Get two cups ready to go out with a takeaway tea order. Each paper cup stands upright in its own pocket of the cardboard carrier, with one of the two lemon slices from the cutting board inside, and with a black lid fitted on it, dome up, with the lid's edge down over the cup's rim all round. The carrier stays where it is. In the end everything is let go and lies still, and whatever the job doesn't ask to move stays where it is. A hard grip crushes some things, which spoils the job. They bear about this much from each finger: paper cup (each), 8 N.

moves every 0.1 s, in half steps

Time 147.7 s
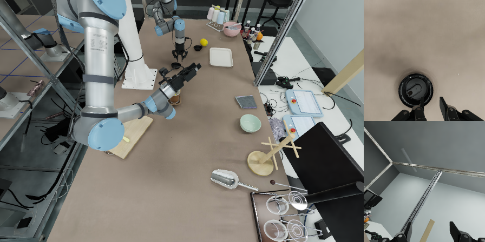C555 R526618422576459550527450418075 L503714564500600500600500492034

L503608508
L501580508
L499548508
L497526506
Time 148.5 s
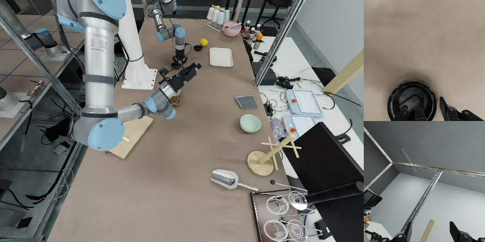C555 R526618422576459550527450418075 L503726566500600500600500492034

hold
L500496500
L502496500
L502496500
L502496500
hold
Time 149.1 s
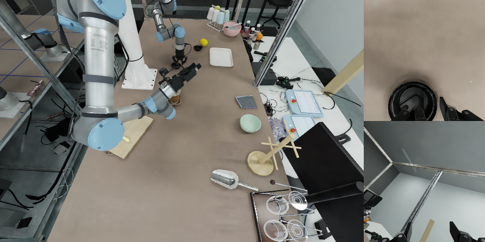C555 R526618422576459550527450418075 L503726566500600500600500492034

hold
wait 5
L498500498500500500465
L498500498500500500465
L498500498500500500465
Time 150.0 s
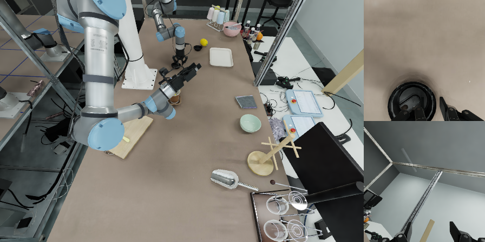C555 R526618422576459550527450418075 L503725566500600500600500492027

hold
L498500498500500500480
L498500500500500500482
L498500500500500500483
L498500500500500500483
L500464498
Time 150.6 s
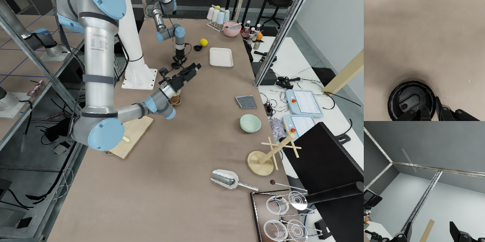C555 R526618422576459550527450418075 L503725566500600500600500492017

L500396498
L500362500
L504376502
L504410502
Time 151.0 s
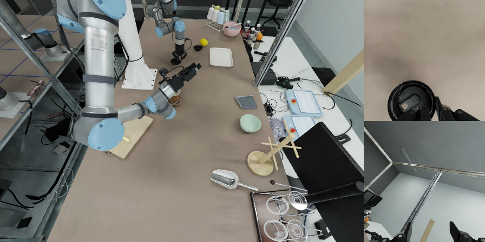C555 R526618422576459550527450418075 L503713565500600500600500492017

L504448502
L504472502
L504486500
L504492500
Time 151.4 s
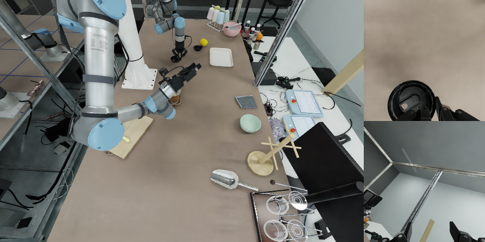C555 R526618422576459550527450418075 L503708565500600500600500492017

L504496500
hold
hold
hold
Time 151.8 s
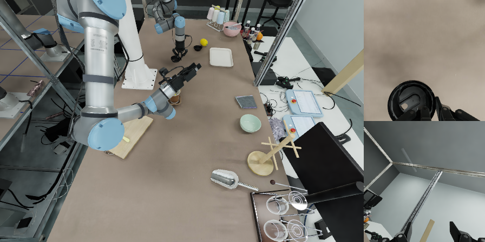C555 R526618422576459550527450418075 L503708565500600500600500492017

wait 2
L499496492496498500490
L496482467488494501490
L492458433474486501490
L487424392457476503490
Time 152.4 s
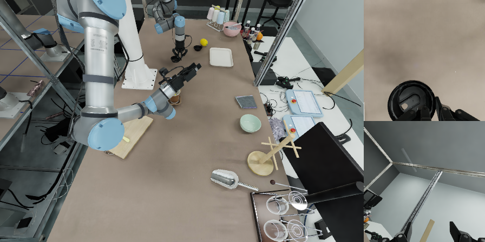C555 R526618422576459550527450418075 L503706562500600495600500494017

L479384354439468505490
L470342327426462511490
L458304314413458518490
L463336355432468516490
